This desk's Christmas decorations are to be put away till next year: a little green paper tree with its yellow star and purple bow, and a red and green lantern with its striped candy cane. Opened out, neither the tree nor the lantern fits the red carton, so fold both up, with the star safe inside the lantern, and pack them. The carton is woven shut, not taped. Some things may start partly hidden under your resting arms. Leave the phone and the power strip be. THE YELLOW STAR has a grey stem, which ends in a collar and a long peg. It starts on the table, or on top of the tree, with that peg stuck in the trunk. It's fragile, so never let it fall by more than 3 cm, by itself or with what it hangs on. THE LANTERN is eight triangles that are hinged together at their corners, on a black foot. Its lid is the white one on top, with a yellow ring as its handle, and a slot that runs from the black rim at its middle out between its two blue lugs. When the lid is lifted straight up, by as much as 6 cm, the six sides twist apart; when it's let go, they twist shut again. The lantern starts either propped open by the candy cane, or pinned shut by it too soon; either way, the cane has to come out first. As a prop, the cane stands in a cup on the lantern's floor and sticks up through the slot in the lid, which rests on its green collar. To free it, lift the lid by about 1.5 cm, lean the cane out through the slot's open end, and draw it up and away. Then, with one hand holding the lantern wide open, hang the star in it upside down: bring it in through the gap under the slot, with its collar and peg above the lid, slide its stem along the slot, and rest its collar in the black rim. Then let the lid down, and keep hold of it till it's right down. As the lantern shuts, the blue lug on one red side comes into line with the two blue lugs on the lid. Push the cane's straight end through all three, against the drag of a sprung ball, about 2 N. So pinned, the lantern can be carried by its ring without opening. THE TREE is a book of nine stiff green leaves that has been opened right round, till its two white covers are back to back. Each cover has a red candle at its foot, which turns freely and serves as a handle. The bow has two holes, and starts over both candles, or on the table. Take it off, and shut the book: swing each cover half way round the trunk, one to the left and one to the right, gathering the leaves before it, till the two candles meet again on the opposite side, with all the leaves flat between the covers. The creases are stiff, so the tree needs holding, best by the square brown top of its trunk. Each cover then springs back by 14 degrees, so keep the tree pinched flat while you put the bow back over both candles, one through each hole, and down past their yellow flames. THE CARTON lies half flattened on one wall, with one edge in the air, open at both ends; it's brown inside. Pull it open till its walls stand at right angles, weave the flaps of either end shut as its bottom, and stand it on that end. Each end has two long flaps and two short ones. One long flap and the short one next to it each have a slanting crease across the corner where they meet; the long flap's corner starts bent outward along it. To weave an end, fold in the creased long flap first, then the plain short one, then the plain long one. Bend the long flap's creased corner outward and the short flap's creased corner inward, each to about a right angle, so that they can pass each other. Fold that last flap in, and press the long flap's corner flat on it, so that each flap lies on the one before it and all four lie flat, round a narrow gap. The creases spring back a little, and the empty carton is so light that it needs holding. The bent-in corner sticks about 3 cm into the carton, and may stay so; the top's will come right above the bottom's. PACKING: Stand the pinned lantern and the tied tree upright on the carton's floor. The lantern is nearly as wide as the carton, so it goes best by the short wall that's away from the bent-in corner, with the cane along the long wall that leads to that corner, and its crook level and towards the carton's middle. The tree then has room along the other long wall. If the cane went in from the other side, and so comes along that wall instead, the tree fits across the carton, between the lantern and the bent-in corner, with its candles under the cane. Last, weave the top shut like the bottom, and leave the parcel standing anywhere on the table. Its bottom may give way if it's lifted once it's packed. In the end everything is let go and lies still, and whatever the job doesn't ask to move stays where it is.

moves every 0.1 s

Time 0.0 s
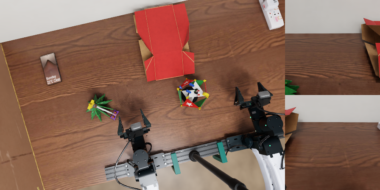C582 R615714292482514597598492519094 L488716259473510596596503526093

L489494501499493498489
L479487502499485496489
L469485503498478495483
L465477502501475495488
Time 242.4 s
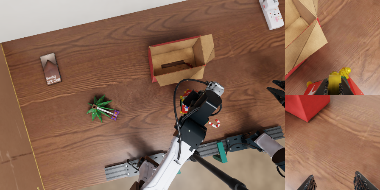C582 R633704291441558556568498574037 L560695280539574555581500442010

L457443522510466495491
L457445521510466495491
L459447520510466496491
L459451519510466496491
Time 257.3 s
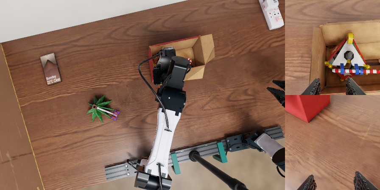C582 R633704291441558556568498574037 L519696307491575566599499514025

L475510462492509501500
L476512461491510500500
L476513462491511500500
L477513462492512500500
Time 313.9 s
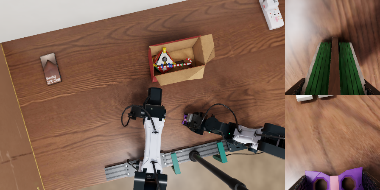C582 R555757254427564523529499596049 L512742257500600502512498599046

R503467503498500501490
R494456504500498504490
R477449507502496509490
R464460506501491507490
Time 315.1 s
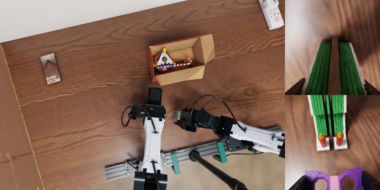C582 R541744255428568512516501599049 L512742257500600502512498599046

R488491503502497504490
R486491503502497504490
R484489503503497505490
R484488503503498505490
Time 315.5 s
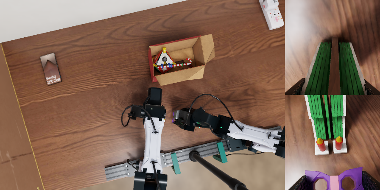C582 R539745256428568511516500599049 L512742257500600502512498599046

R486488502503498505490
R489488502503498505490
R491489503503498504490
R492490503503499504490
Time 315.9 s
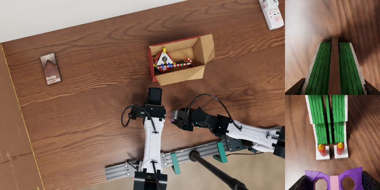C582 R538744256427568511516500599049 L512742257500600502512498599046

R492490503503499504490
R493490502502499504490
R494490502502499504490
R494490502502499504490
R494490502502499504490
R494490502502499504490
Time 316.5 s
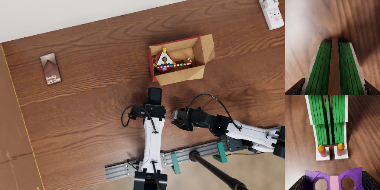C582 R538744256427567511515500599049 L512742257500600502512498599046

R494490503502499504490
R495492502502499503490
R496493502502499502490
R496493501
R496493501
R497493501
R497494501
R497494501
R497494501
R497494501
R497494501
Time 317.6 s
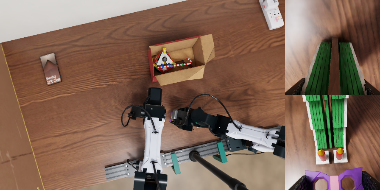C582 R537743256426566512515500599049 L512742257500600502512498599046

R497494501
R498495501
R499496501
R499497500
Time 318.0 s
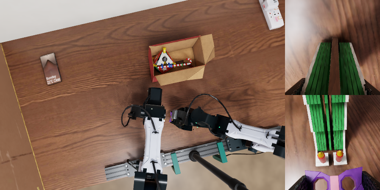C582 R536743256425566512515499599049 L512742257500600502512498599046

R499497500
R496498500500499500490
R493500499499499498490
R489501500
R488504499
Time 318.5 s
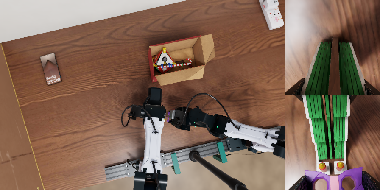C582 R533741257425565511514499599049 L512742257500600502512498599046

R493506499
R494506500499500499490
R495505501
R494505501500500500490
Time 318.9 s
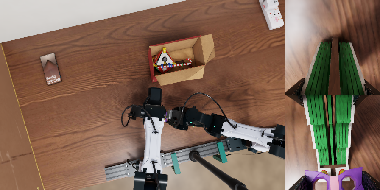C582 R531742256425565510513499599049 L512742257500600502512498599046

R493502501
R493504501
R493507501
R494507501
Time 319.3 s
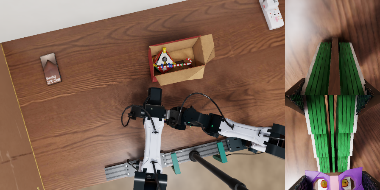C582 R528742256424564510512499599049 L512742257500600502512498599046

R497507501
R499505501
R499503501
R500503501
R500503501
R500504501
R500504501
R500504501
R500504501
R500504501
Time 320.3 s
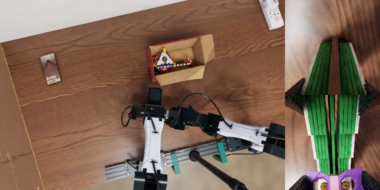C582 R528743256424565510512498599049 L512742257500600502512498599046

R500503501
hold
hold
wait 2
R506510498499500499490
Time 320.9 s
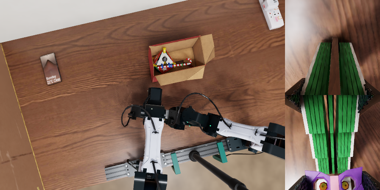C582 R528743257425565510512498599049 L512742257500600502512498599046

R510517497498500498490
R514522495498500496490
R515525495498500495490
R512523497498501496490
